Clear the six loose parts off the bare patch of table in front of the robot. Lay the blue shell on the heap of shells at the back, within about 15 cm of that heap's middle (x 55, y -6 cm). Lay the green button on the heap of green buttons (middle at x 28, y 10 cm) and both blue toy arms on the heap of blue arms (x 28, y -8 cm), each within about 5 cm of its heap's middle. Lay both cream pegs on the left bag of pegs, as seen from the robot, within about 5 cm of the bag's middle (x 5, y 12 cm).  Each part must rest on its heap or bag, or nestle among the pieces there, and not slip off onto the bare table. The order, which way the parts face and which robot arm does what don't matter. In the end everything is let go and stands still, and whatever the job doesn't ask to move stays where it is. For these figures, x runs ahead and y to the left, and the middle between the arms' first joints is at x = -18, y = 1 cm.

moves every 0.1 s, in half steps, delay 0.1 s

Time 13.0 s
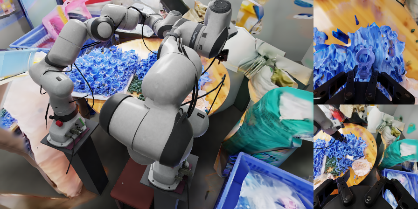C545 R559635452516587547594502465088e490592316 L529699551509599514581501441052e422609481

L495430460
L491412423
L486436365
L477464321493498505500
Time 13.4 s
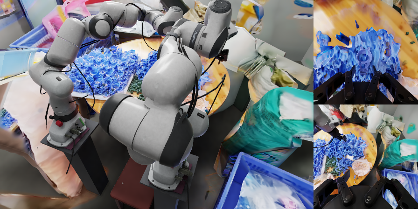C545 R559635452516587547594502465088e490592316 L531690548511598516581501441061e421604478

L466502297489500507500
L464528293489500505500
L460546299487498506500
L461556305487498506500
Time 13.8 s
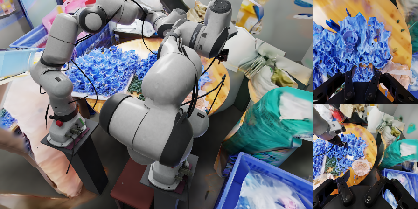C545 R559635452516587547594502465088e490592316 L530689521507599513580502439061e418593470

L464560311486498504500
L468560314486498504500
L470560316486498504500
L472558316488498503500
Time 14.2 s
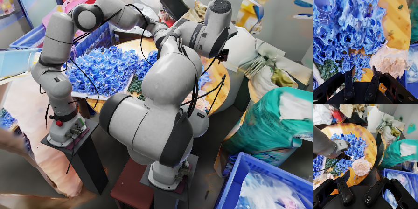C545 R559635452516587547594502465088e490592316 L527699494502600507579502438061e418588463

L477560317488498501500
L477562319490498501500
L479568337492498501500
L481572355492496499500
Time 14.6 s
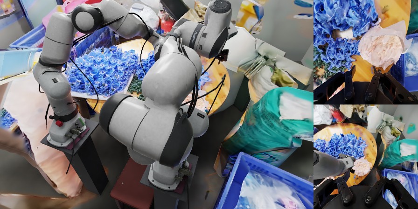C545 R559635452516587547594502465088e490592316 L525710468499600502578502437061e420587458

L488572401494496499500
L495576438496496496500
L501556474498496496500
L505536491500496496500
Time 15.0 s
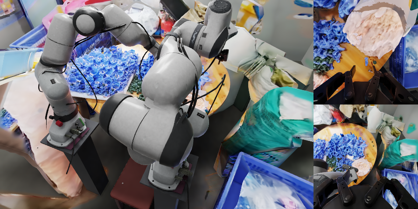C545 R559635452516587547594502465088e490592316 L522720452498600500578502437061e423588455

L508516497
L510504497
L511500493
L511500493
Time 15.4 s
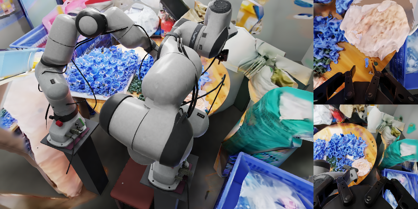C545 R559635452516587547594502465088e490592316 L521723452498600500578502437061e425590455

L507500493
L504502496
hold
hold
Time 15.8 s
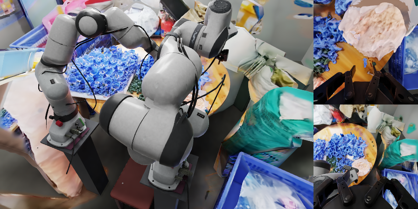C545 R559635452516587547594502465088e490592316 L523723451499600500579500438061e425590455

hold
hold
hold
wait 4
L504516500500500500470
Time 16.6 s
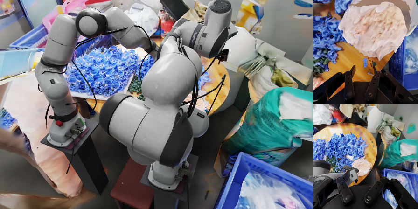C545 R559635452516587547594502465088e490592316 L523723451499600500579500438061e425590455

L506534499500500500470
L506548499500500500473
L508554499498500500482
L508546499498500500492
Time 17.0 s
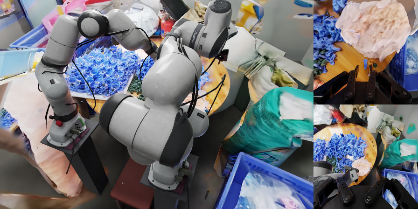C545 R559635452516587547594502465088e490592316 L522727451500600500578500438034e427591455

L510534501
L512520503
L514510502
L514506502
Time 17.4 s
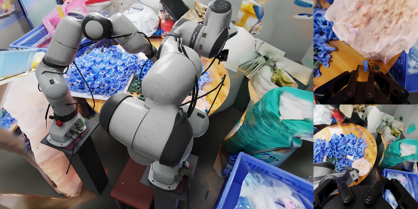C545 R559635452516587547594502465088e490592316 L522733451499600499578500438030e429594457

L514506502
L514504502
L514504502
L512502503
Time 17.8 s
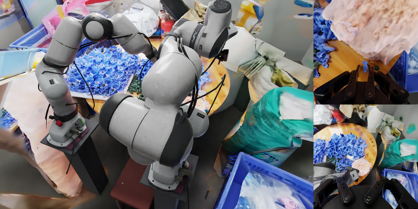C545 R559635452516587547594502465088e490592316 L522734451499600499578500438030e429595456

L513500505
L513500505
L513500505
L510500503
L506502501
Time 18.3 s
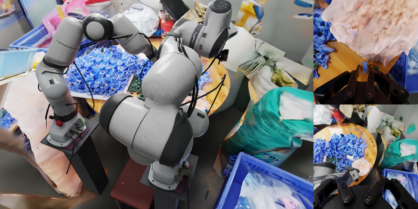C545 R559635452516587547594502465088e490592316 L523734451500600499578500438030e430595457

hold
hold
hold
L496498500
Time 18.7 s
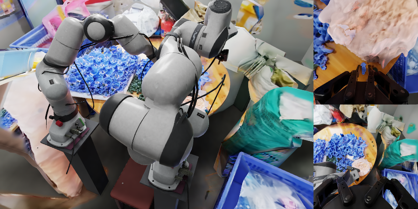C545 R559635452516587547594502465088e490592316 L524734451500600499578499438030e430596457

L496496500
L496498500
L496498500
L496498500
L498496500
hold
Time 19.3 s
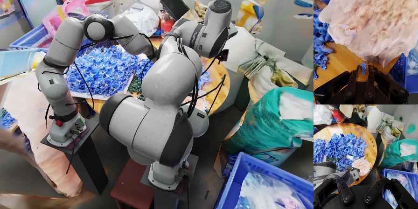C545 R559635452516587547594502465088e490592316 L524734451500600499579500438030e430596457

hold
hold
hold
L498498500500500500470
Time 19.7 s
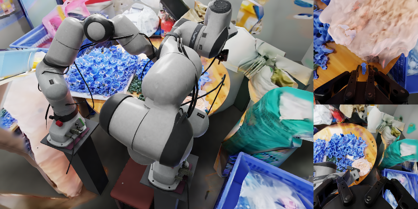C545 R559635452516587547594502465088e490592316 L524734451500600500578500438030e430596457

L498498500500500500470
L498498500500500500473
L498498500500500500482
L498478500500500500482
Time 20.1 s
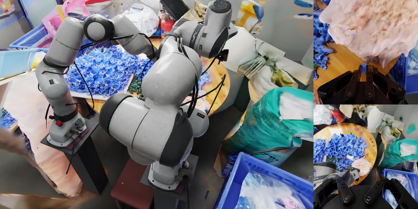C545 R559635452516587547594502465088e490592316 L524734452500600500578500438018e430596456

L498458500500500500482
L495420505500502500490
L493388507
L475380543498516500490
L455384582496530500490
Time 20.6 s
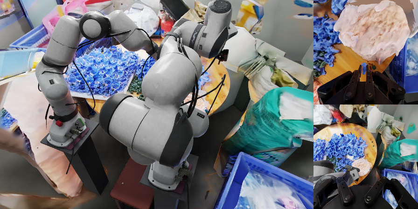C545 R559635452516587547594502465088e490592316 L525724453500600502578501438018e427591455

L434426621494546501490
L418466642492558501490
L412496647492570501490
L416510641490578501490
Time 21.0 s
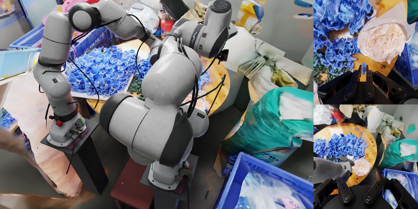C545 R559635452516587547594502465088e490592316 L518712473499600504563503422018e417584458

L426516625492584499490
L437518618492588497490
L452536592494584497490
L466556572493582495490
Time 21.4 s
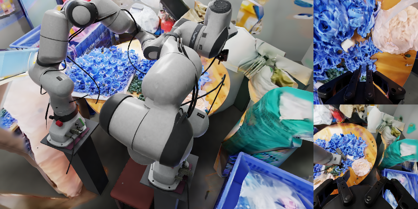C545 R559635452516587547594502465088e490592316 L506713496497600502528503404018e411584466

L486572538493570495490
L502580514493560493490
L512568499493542493490
L517552494495530491490
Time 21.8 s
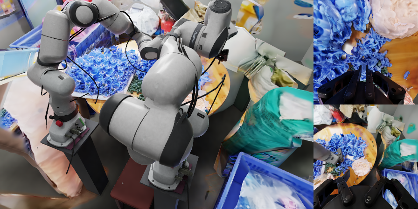C545 R559635452516587547594502465088e490592316 L500721504496600502496502400018e409587472

L518536496495518491490
L516524500497512492490
L514518502497508492490
L515514504497506492490
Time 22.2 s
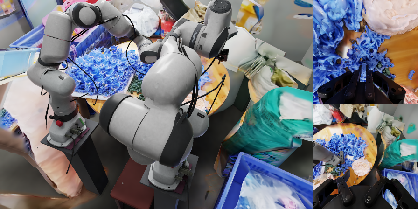C545 R559635452516587547594502465088e490592316 L501725503496600501488500401018e410590474

L515512504497506492490
L515512504497506492490
L515512504497506492490
L515512504497506492490
L510512503497504494490
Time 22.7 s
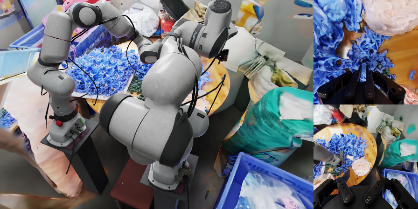C545 R559635452516587547594502465088e490592316 L501726503498600501487501401018e410590474

L506510503
L504504502
hold
L502496498
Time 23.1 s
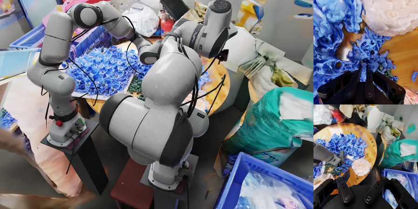C545 R559635452516587547594502465088e490592316 L502728504500600500485500401018e411591476

L502496496
L500496496
L500498496
hold
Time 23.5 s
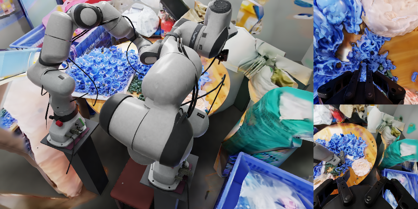C545 R559635452516587547594502465088e490592316 L503727503500600500485500401018e411591476

hold
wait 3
L496498500500500500514
L496498500500500500514
L496478500500500500514
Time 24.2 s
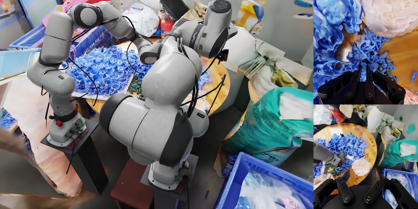C545 R559635452516587547594502465088e490592316 L503727503500600500485500401021e410591476

L496456498500500500507
L501426476500506502500
L504400451500512502500
L512412400498530504500
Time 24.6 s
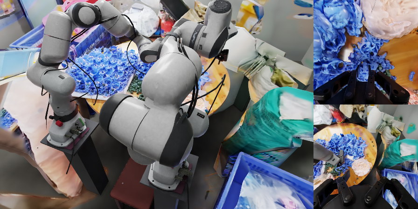C545 R559635452516587547594502465088e490592316 L505722503502600500484500401032e409590475

L516434359498546504500
L515466331499566506500
L515490321499580506500
L516502323501590506500
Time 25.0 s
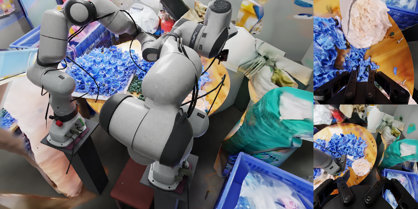C545 R559635452516587547594502465088e490592316 L511713483502600500460501408032e409584468

L519506333502596504500
L521506338502592504500
L528508342502588504500
L527524356500572504500
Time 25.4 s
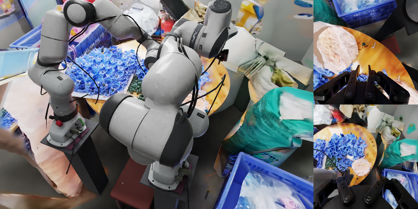C545 R559635452516587547594502465088e490592316 L516712456502600500423501436032e413584463

L527540370500560504500
L522558415498538504500
L518572452498522504500
L514558484498510504500
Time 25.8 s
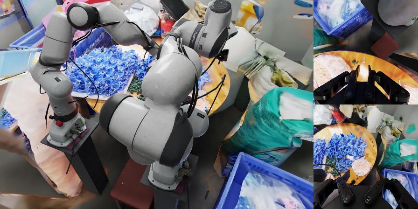C545 R559635452516587547594502465088e490592316 L518718435501600500408501462032e419587460

L514542500
L517522504
L517510504
L514506502
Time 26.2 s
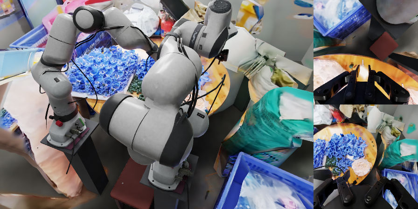C545 R559635452516587547594502465088e490592316 L518722435499600499407499462032e422590461

L512506501
L508506499
L506506497
L502504498
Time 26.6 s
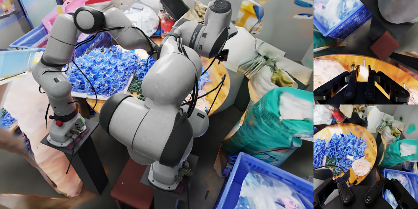C545 R559635452516587547594502465088e490592316 L520722436500600500407500463032e423591461

hold
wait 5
L502518498
L504536496
L505550495
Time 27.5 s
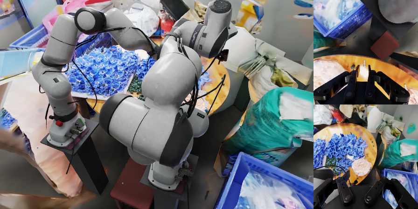C545 R559635452516587547594502465088e490592316 L520723436500600500407500463032e424592461

L505556493
L507548495
L508538497
L508524501
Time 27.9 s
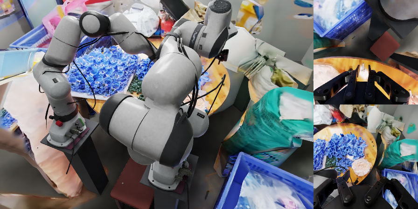C545 R559635452516587547594502465088e490592316 L520731435499600498407498464032e427595461

L508516503
L506510503504496498500
L506510503504496498500
L504506502504496498500
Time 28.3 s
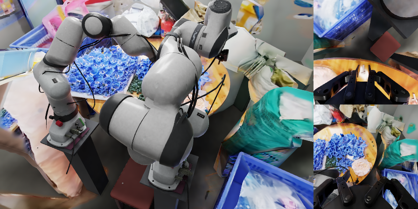C545 R559635452516587547594502465088e490592316 L520733435499600498407498465032e428597462

L504506502
L504504502
L504502502504496500500
L504502502504496500500
L504502502504496500500
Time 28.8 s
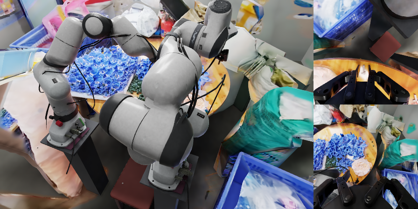C545 R559635452516587547594502465088e490592316 L520734435499600498407499464032e429597462

hold
hold
hold
hold
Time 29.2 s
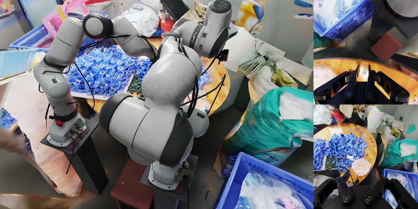C545 R559635452516587547594502465088e490592316 L521734435500600499407500463032e429598461

hold
hold
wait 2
L496498500500500500468
L496498500500500500468
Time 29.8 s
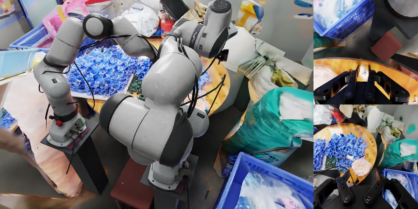C545 R559635452516587547594502465088e490592316 L521734435500600499407500463030e429598461

L496498500500500500472
L496498500500500500481
L496476500500500500491
L496452500
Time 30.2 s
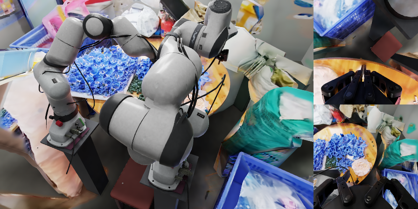C545 R559635452516587547594502465088e490592316 L521734435500600499407500463004e429597461

L486408504
L475368507
L422364523500494502496
L369376537500490502496
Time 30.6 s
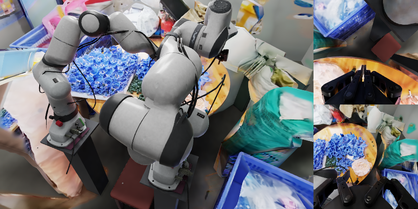C545 R559635452516587547594502465088e490592316 L522724435501600499408500461004e424593461

L317420552502482504496
L288456561504476504496
L278480564504470502496
L284490564506466499496
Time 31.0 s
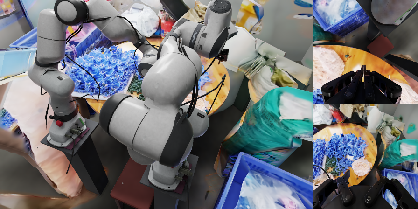C545 R559635452516587547594502465088e490592316 L503711439499600496412497452004e408577454

L336496557510474497496
L337496567518470498496
L333494572518464498496
L320490575518460496496
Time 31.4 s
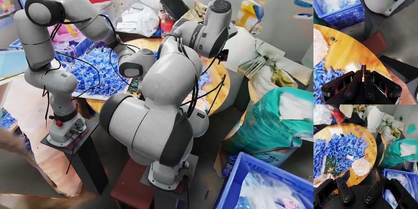C545 R559635452516587547594502465088e490592316 L479711444497600492422493438004e393567435

L311486587520458496496
L324490581519462494496
L341498569517464494496
L379518548512472497496
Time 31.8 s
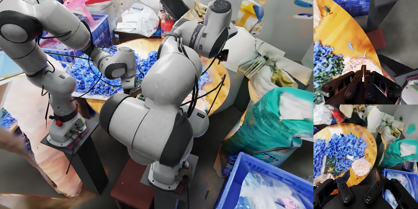C545 R559635452516587547594502465088e490592316 L454712453498600495437495422004e382566412

L411538535510478497496
L450540524507486495496
L473540513504490496496
L489534507502494496496
